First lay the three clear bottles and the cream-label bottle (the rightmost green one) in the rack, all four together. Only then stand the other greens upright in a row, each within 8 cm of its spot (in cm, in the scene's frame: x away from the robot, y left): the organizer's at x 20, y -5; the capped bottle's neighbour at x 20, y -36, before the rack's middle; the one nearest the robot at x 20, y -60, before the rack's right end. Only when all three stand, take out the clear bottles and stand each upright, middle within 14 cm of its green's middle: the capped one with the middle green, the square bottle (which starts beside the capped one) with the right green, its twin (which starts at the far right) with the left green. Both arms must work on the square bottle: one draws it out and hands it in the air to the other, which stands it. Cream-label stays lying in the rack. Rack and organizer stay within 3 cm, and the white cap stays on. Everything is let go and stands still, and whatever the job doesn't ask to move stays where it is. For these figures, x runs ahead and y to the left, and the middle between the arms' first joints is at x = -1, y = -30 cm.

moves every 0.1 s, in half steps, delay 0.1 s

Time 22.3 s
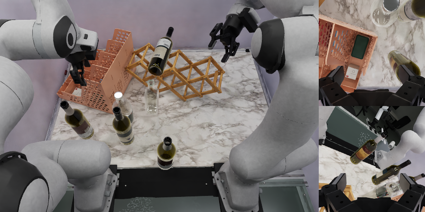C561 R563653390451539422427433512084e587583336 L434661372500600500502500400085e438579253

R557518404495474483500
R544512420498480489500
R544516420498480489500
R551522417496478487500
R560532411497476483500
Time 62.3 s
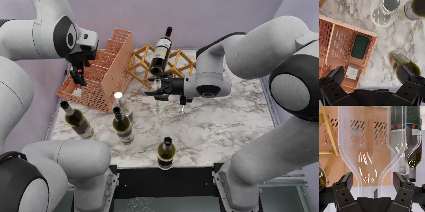C561 R494685378404523517483501401064e581572307 L434661372500600500502500400085e438579253

R575488478
R584482474501496504500
R584480474499494504521
R579480477499494504521
R576462468488490500519
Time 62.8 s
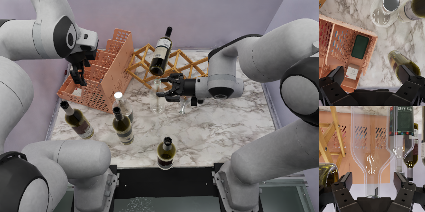C561 R506685377405524517482501402072e585571301 L434661372500600500502500400085e438579253

R578446461476486496506
R555408453471486491500
R531378449470490487500
R489362443475496481500
R463362441480502474500
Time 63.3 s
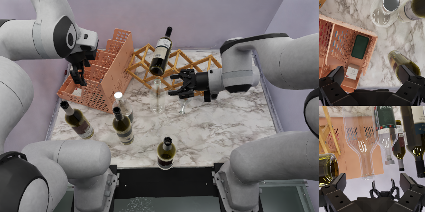C561 R515673373405529507488485402085e592571286 L434661372500600500502500400085e438579253

R439384443487514467500
R424404446494522462500
R434446460500530462500
R445476476506536465500
R466510494509542469500
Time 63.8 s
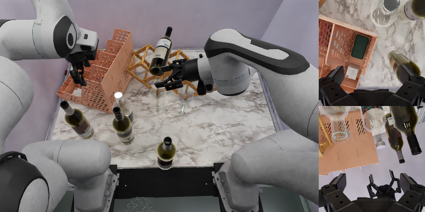C561 R502651364414549518470481406085e598580255 L434661372500600500502500400085e438579253

R481534507513544474500
R496554513512544476500
R503562517514544476500
R509570518512538480500
R511576520507530481500
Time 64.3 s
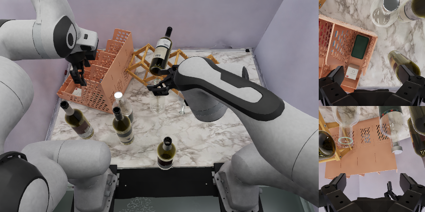C561 R501656364429556544444494417085e595584247 L434661372500600500502500400085e438579253

R516586527504518487500
R522592536502508490500
R525596541501502492500e406486530
R517572533499498494500e429484537
R516570525499496494500
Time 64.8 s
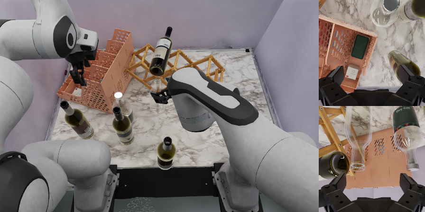C561 R506670366438557554434499425085e585585246 L434661372500600500502500400085e438579253

R511564516497494495500
R510564512499494496500
R512562510499494496500
R510556512499494496500
R509550510499494496500e465486537
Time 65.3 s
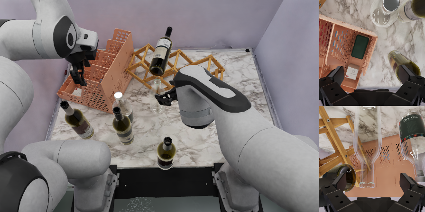C561 R510678369439558554434499425085e578584248 L434661372500600500502500400085e438579253

R503538509498494498500
R501536506498494498500
R499536506498494498500
R501538508498494498500
R501540508498494498500e474482544
